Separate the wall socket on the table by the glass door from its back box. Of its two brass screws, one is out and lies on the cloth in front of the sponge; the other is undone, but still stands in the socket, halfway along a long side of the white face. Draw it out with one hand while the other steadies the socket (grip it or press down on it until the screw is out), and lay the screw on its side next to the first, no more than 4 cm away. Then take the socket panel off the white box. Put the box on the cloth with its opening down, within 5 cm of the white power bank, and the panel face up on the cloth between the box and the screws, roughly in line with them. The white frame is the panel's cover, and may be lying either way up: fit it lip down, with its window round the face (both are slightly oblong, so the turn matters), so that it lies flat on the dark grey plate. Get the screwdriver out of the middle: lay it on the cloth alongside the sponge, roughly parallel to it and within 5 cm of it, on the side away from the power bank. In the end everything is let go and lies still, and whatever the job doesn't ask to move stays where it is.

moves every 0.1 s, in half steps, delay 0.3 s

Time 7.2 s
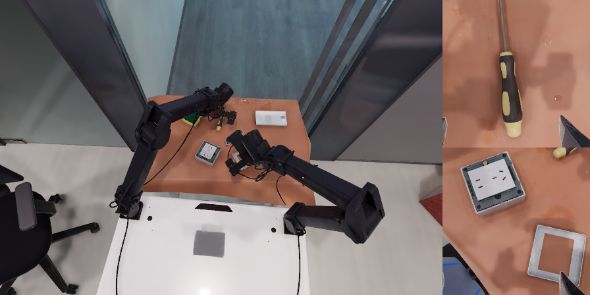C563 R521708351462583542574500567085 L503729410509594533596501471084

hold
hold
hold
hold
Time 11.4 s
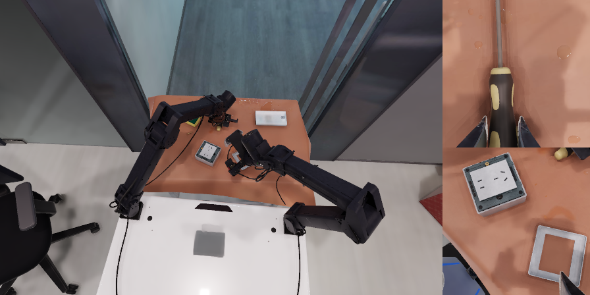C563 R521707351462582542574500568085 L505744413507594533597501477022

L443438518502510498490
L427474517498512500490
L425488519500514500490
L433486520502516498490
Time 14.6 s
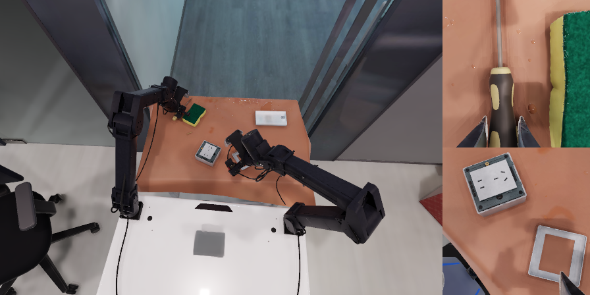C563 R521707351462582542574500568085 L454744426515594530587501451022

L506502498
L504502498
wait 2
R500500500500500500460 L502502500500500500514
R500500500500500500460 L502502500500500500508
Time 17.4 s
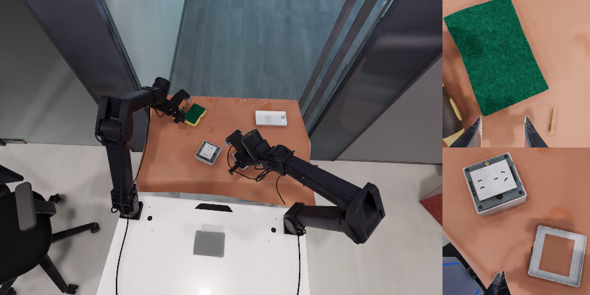C563 R521707351462582542574500568000 L463731410547586520558487419030

L529490454511542477500
L527490452508542475500
L527488452508542475500
L527492450508542475500
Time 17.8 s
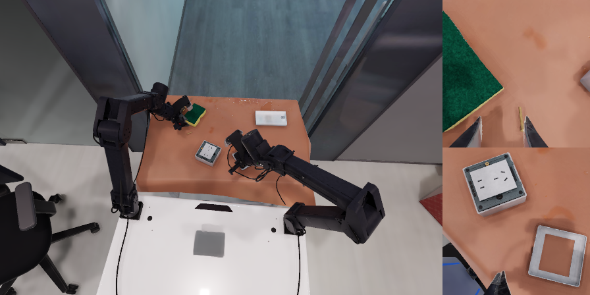C563 R521707351462582542574500568000 L468731402561578510534485407030

R481518513509498507500 L527496448507542478500
R462538527515496517500 L527496448505542478500
R466530526515496515500 L518494465503528484500
R458522531519496519500 L520494465505528482500
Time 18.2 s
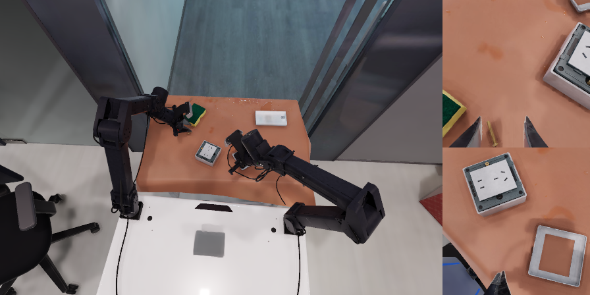C563 R520708352461582542573500568000 L472730394572569497508488401030

R450530537524496522500 L521492458505532480500
R464528526517496517500 L520494465503526482500
R462516529519496517500 L518492467503526484500
R460516529519496519500 L518492469503526484500
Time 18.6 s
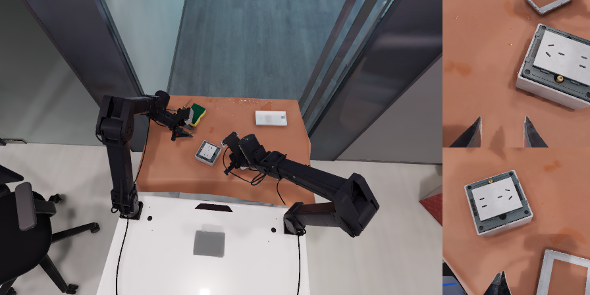C563 R513717356452573549572501570000 L476730387576563485488491401030

R462524527517496517500 L518492465501526484500
R475508520513498513500 L512494475499516488500
R479502517513498511500 L509492479499512488500
R481508513511498509500 L511492481499512488500
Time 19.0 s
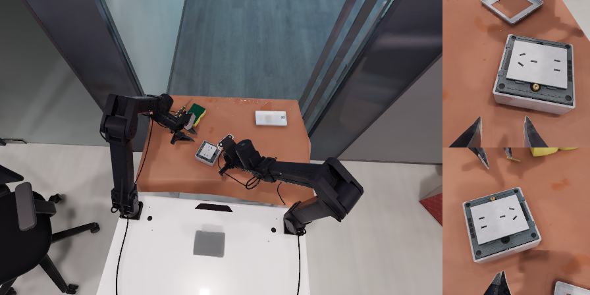C563 R507723361445564554570501571000 L478730382578558474472495404030

R481512511509498509500 L511492479499512488500
R483506511509498509500 L509492483499510490500
R485504511509498507500 L507492485499508492500
R487504509509498507500 L507494485497508492500
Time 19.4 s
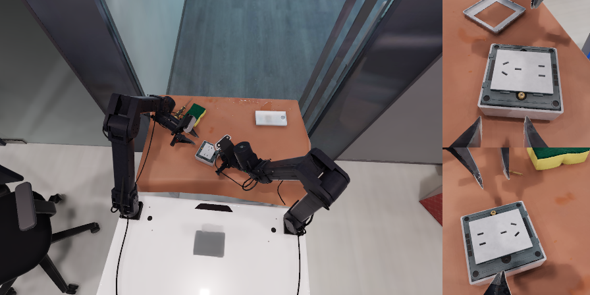C563 R504725363441558556569501572000 L480730379578555469464498407030

R488506507506498506500 L509494485497508492500
R488506507506498506500 L509494485497508492500
R490502507506498506500 L507492489497506492500
R494498504504498504500 L503492492496502494500
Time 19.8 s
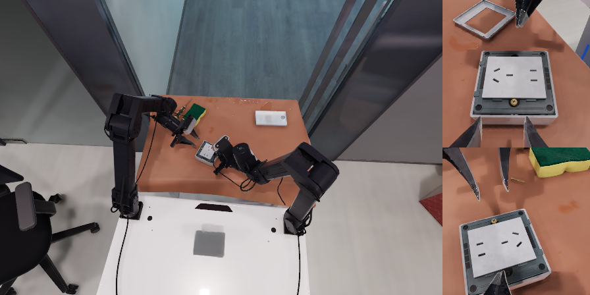C563 R501726365439554558569500573000 L480730377577553466460500409030

R496496502 L504492494496500494500
L504494496496498496500
L502494496
L502494496
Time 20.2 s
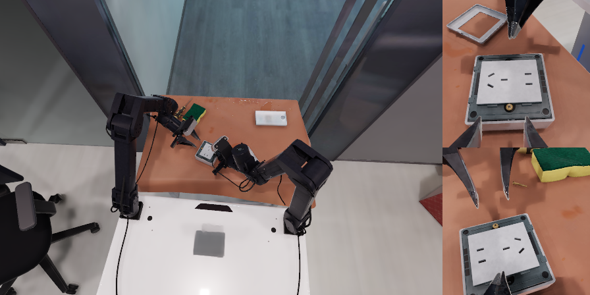C563 R500727365437552558568500573000 L481730376577552463456501410030

L502494498
L502496498
hold
hold
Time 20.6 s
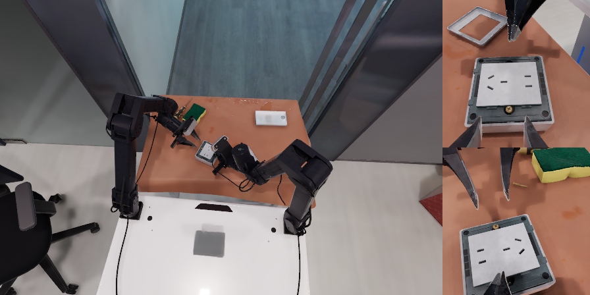C563 R500727366437551558568500573000 L481729376578551463457500410030

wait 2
R490510507 L510508493500500500492
R483520513 L517516487500500500492
R481520515 L523518486502500500489
R487508511 L516510495502498498493
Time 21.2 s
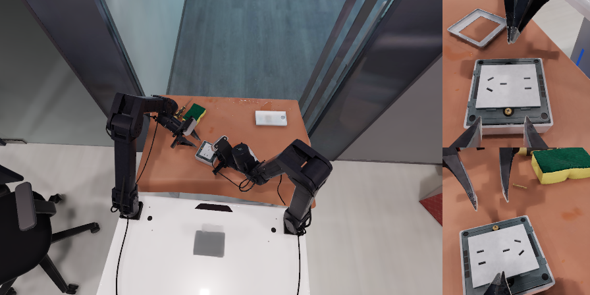C563 R499728366437551558568500573000 L482729375578550463457499410027

R490506507 L510510501
R490510505 L506510502
R492514505 L506512500
R494508504 L506512498
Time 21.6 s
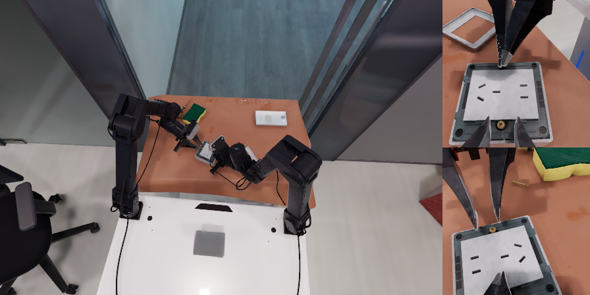C563 R497731368437551558568500573000 L485732373578550463457499410017

R496508502 L504510500
R498510502 L502506502
R500514500 L502504500
R502514498 L502504500
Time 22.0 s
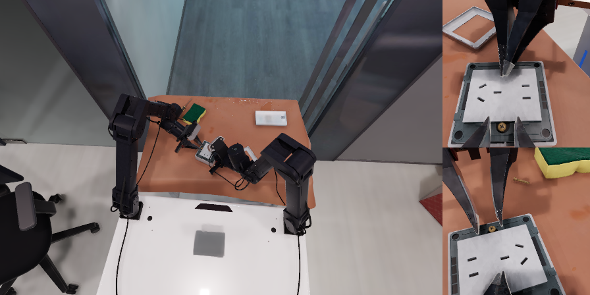C563 R496733369437551558568500574000 L485733373579550463458500409017

R504512496 L502504500
R506514494
R506514494
R504512496
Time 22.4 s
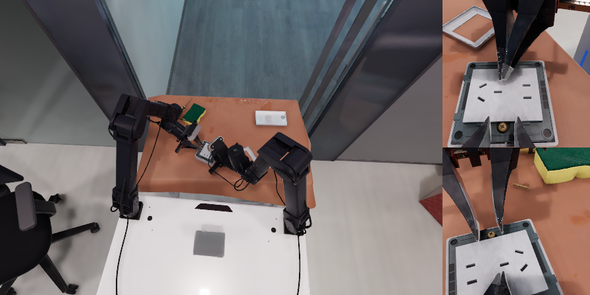C563 R495733369436549559568500574000 L486734373579550463458500409017

R506512496
R506514494
R506512494
R506512496
R506512494
R504512496
R504512496
R504512496
R504510496
R504510496
R504510496
R504508496
R504508496
R504508496
R504508496
R504508496
R504508498
R504508496
R504508496
R504508496
R504508498
R504508498 L500500500500500500494
R504508496 L500500500500500500494
R504508496 L500500500502500500492
R504508498 L500500500500500500493
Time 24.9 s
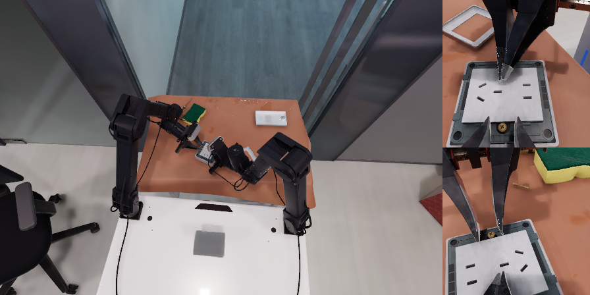C563 R495733369436549559568500574000 L486734373579550463458500409015

R504508498 L500500502500500500495
R504508496
R504508496
R504508498
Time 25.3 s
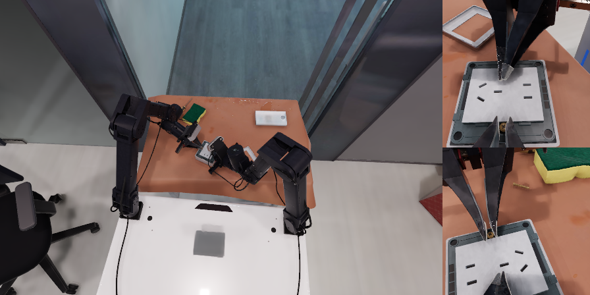C563 R495733369436549559568500574000 L486734373579549463458500409004

R504508498 L498486500500500502504
R504508496 L498474500
R504508496 L498450500
R504508498 L498436500
R504508498 L498454500
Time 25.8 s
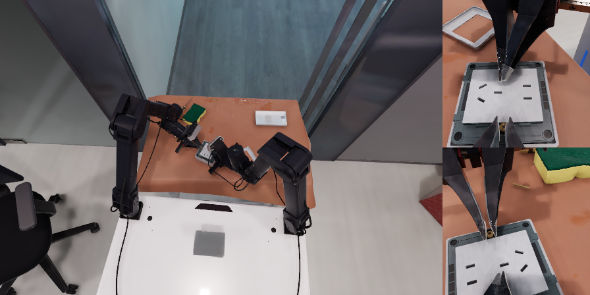C563 R495733369436549559568500574000 L486732373579549463458500409004

R504508498 L498482498
R504508496
R504508498
R502506498
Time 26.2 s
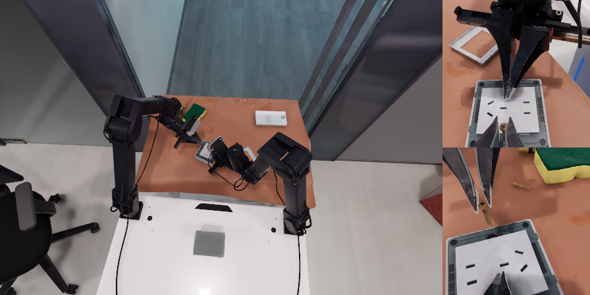C563 R495733369436549559568500574000 L486724373579549463458500409004

R502506498
R504508498
R504508496
R504508496
R502506498
R502506498
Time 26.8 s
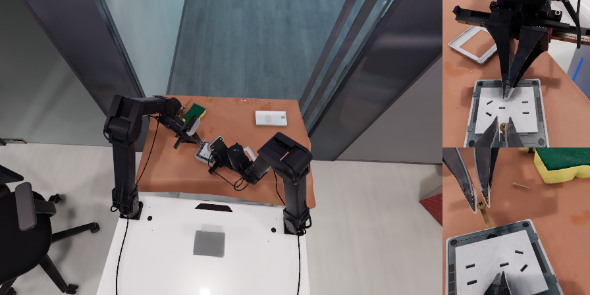C563 R495733369436549559568500574000 L485724373578550463458500409004

R504508498
R504508498
R504508498 L495502512501492512500
R504506496 L489506523502484526500
R504506498 L486508533502478534500
R504508498 L486510533500478536500
R506478496493498492500 L484510535501476538500
R506448496489496485500 L484508535503476538500
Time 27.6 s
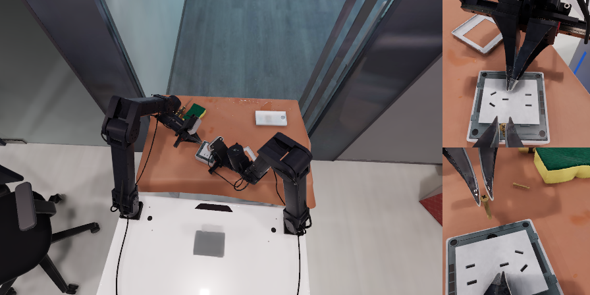C563 R495733369436549559568500574000 L484724376574560469465496407004

R506452498487490479500 L484506537502476536500
R497454508491486481500 L484508537502476536500
R491460511491484483500 L482508535502476536500
R489460513491484483500 L482506533503476538500
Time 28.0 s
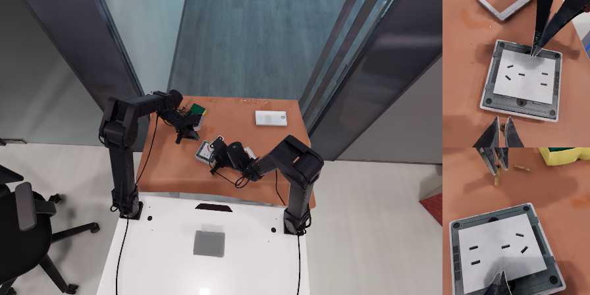C563 R499732366443564551566499575000 L481726381561576479480489403004

R487460515491484483500 L482506535501476538500
R487460515493484482500 L482508535501476538500
R487462515493484482500 L480514531501476538500
R489468517491484483500 L480514529501476538500
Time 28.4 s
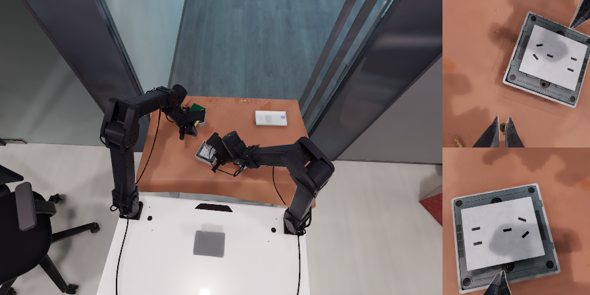C563 R501732365453581536559499581000 L478726387544589487496488401004

R487468517491484483500 L482518527501476538500
R487470517491484483500 L484522523501476538500
R487470517491484483500 L487530517501476538500
R487472519491484481500 L489536513503476538500
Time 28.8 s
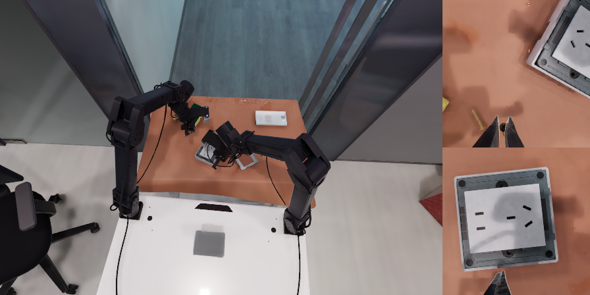C563 R503730364467592520551499586000 L475728392523597492513489401005

R483474519497490492500 L491538509502478536500
R481476519506494504500 L492536507502480530500
R476478524511498511500 L494530506502484524500
R470476530515498515500 L494524506503488518500
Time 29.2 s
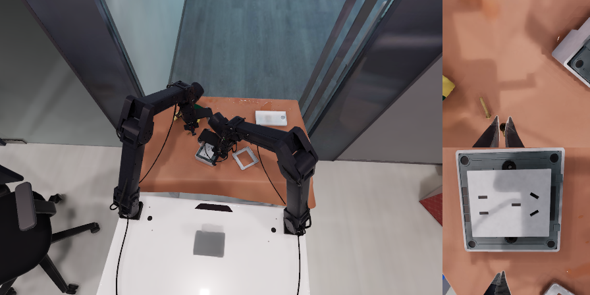C563 R504729363482598506544503590000 L474734394501600494528494404005

R470476532515498515500 L496520504503494512500
R470476532515498515500 L496518504503496508500
R476478526511500513500 L498520506502496506500
R483484517507500510500 L499520508502496506500
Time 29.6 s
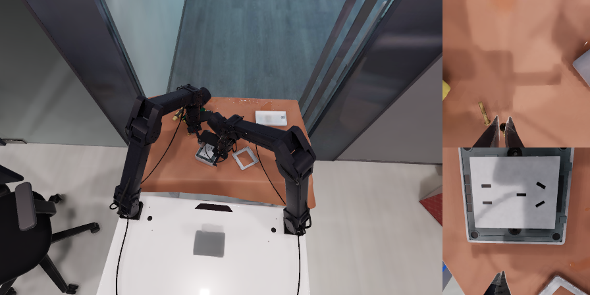C563 R505729362483598505543503590000 L473738394491599495535498406005

R491490509504500506500 L499518508
R496496504 L501510508
L501506508
L500504506
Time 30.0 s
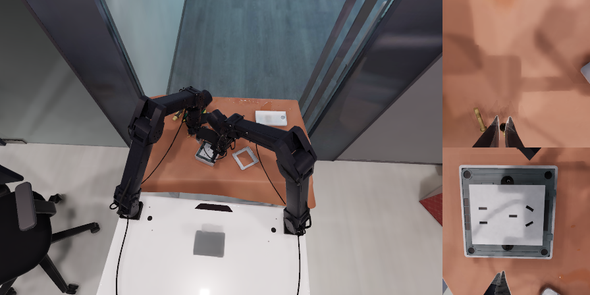C563 R502727365478597509543501590000 L473741394487599494537499407005

L500504506
L498504506
L498504506
L500504504
L500502504
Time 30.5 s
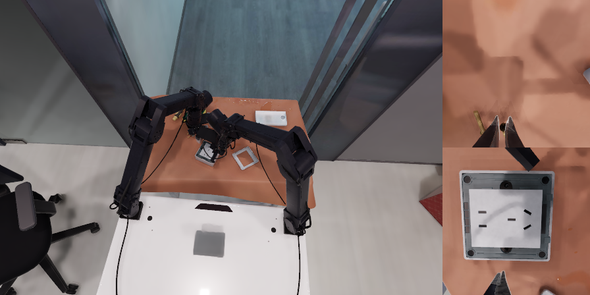C563 R502726366477597510543500590000 L473742394487599494537499407005

hold
hold
hold
hold
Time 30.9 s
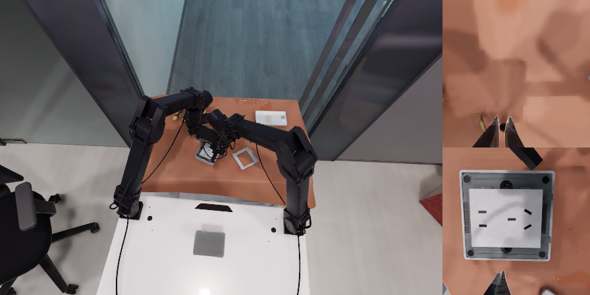C563 R502726366477597510543500590000 L473742395487599495537500407005

R500500500500500500540 L500500500500500500514
R500500500500500500540 L500500500500500500510
R500500500500500500540 L500500500500500500506
R500500500500500500540
R500498500500500500530
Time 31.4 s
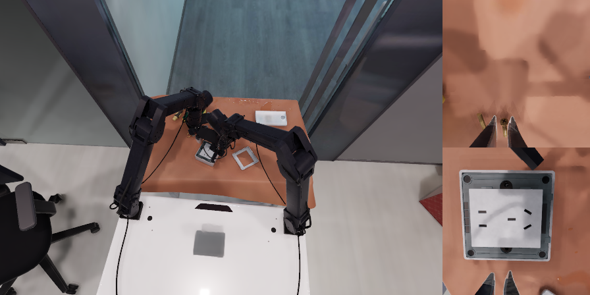C563 R502726366477597510543500590030 L473742395487599495537500407015

R500498500500500500515
hold
hold
hold
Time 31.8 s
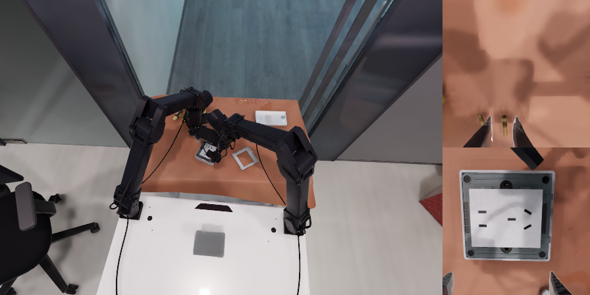C563 R502726366477597510543500590072 L473742395487599495537500407015

hold
L488474497504492496500
L476446494507484491500
L480446495509486491500
L472456496511478487500
L459466489513472483500
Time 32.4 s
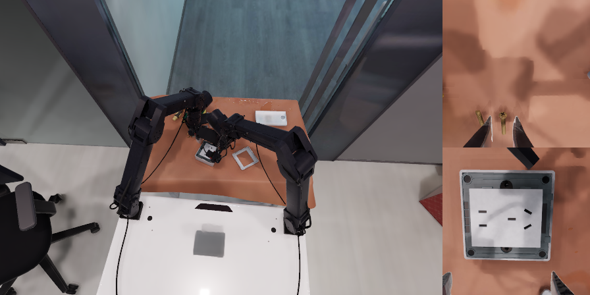C563 R502726366477597510543500590073 L471738394488599496540501409015

L461458485518466477500
L461458489522464476500
L471464480522466476500
L476466474520466477500
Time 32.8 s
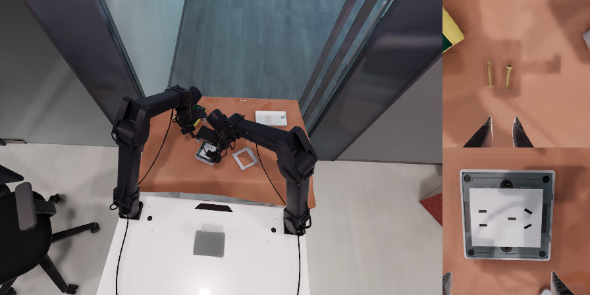C563 R502726366477597510543500590073 L463731391497600503555505417015

L482468467520466477500
L486468465520464477500
L485468463520464477500
L485468463520464477500
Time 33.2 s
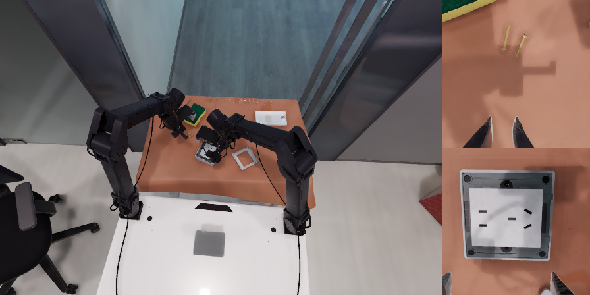C563 R502726366477597510543500590073 L457725385507598517572506431015

R480512507 L488474471517470481500
R465520516 L493480480513476485500
R461528517 L495486486511482487500
R469524514500504498500 L495488488509486489500
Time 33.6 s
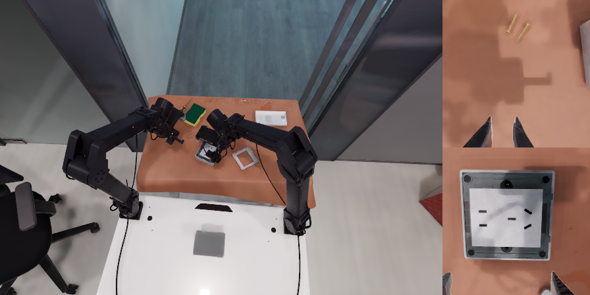C563 R501726367477597511542500591073 L454719377514594530585504448015

R475518514 L495490492508490493500
R483514509 L498492496508492495500
R490518507 L498496500506494498500
R494520504 L500496504
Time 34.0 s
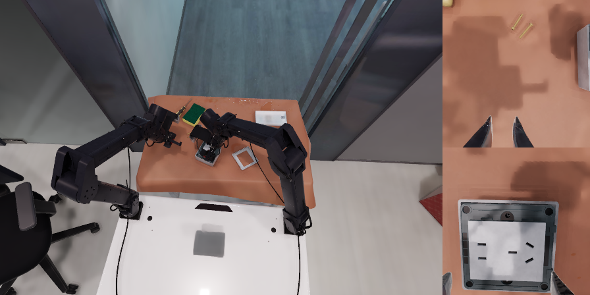C563 R494730369477597510542501591073 L452717374516592536590501456015

R496522504 L502498506
R496520504 L502498504
R498522504 L502498504
R498522502
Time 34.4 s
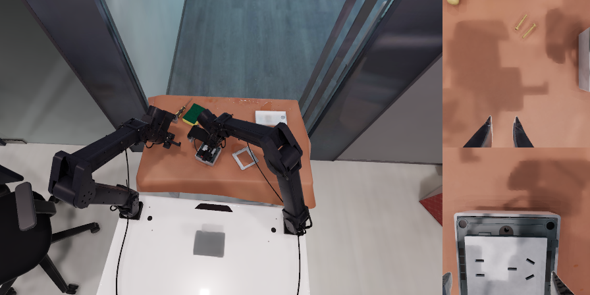C563 R493732370477597510542501591073 L452717373516591538591501459015

R500516500
R500510500
R500508500
R502508500
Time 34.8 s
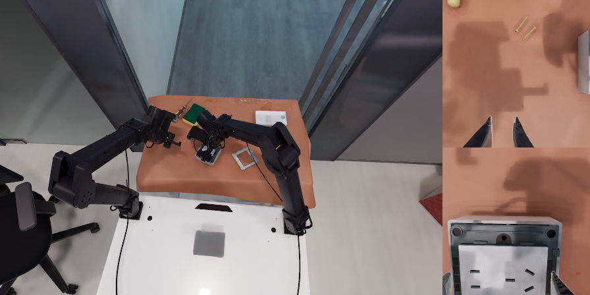C563 R492734370477597510543500591073 L452717374516591539591501459015

R502508500
R502508500
R502506500
R500506500
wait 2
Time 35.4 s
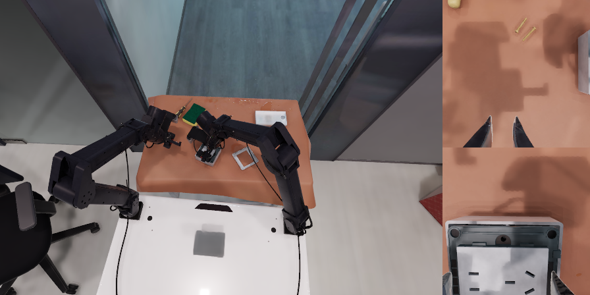C563 R492735370477597511543500590073 L452717374516591539591501459015

hold
hold
R500500500500500500460
R500500500498500500460
R502500500498500500460
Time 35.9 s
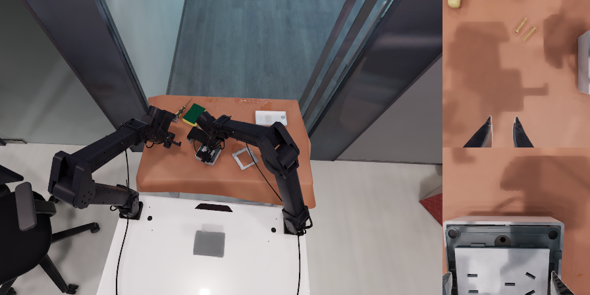C563 R492735370478597511543500590073 L452717374516591539591501459015

R502500500498500500460
R502500500500500500460
R502474498
R502446498
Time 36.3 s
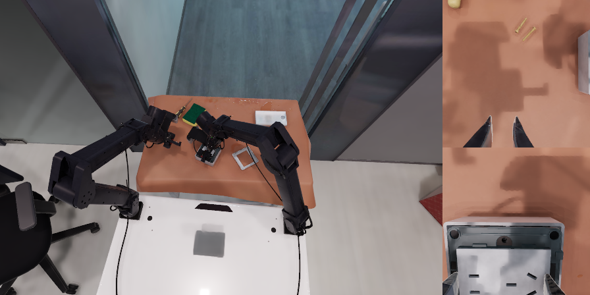C563 R492735370478597511543500590063 L452717374516591539591501459015

R515436517500512502490
R527440538502522504490
R544470551500534500490
R550486559500540500490
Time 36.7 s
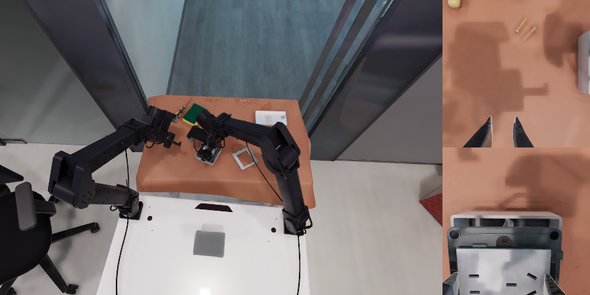C563 R492729371478597510544501590063 L452717374516591539591501459015

R548494561502540500490
R548498563502540500490
R550500563502542500490
R548500561500542500490
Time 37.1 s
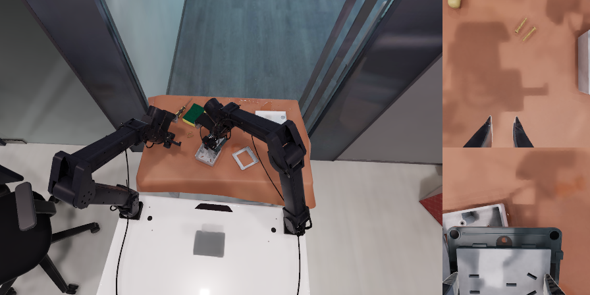C563 R501726381480597515564501577063 L452717374516591539591501459015

R531498540500526500490
R520514527502518500490
R515526519502514500490
R516532523502514500490
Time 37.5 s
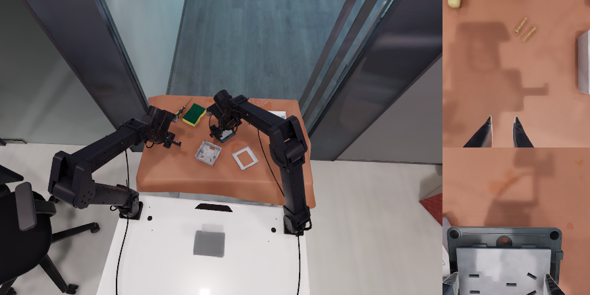C563 R510727392485597519580501560063 L452717374516591539591501459015

R511520519502510500490
R505516514504506500490
R498516506
R498518506
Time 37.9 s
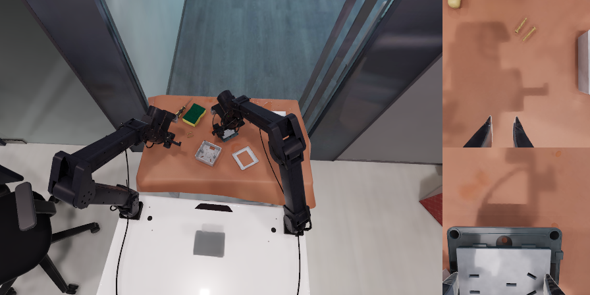C563 R513732394487597519584501554063 L452717374516591539591501459015

R498516506
R498512506
R498512504
R498512504
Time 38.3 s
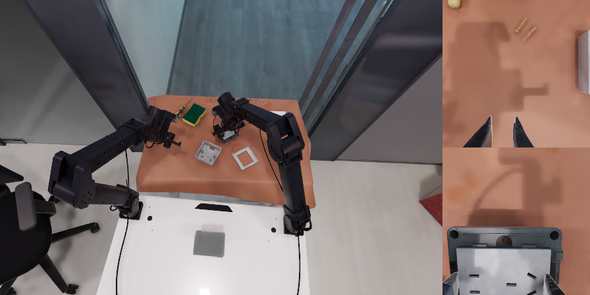C563 R513736394487597520585501553063 L452717374516591539591501459015

R500510504
R500504504
R498500504
hold
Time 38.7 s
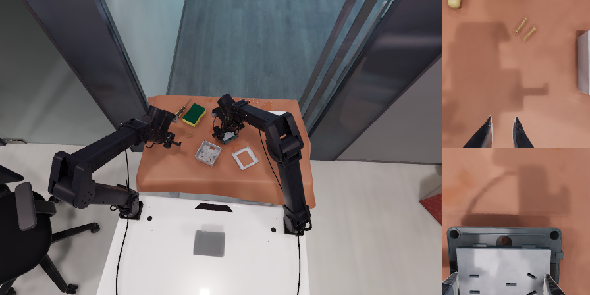C563 R513738394487597520585501553063 L452717374516591539591501459015

hold
R500500502502500500514
R500500504502500500512
R500500502502500500510
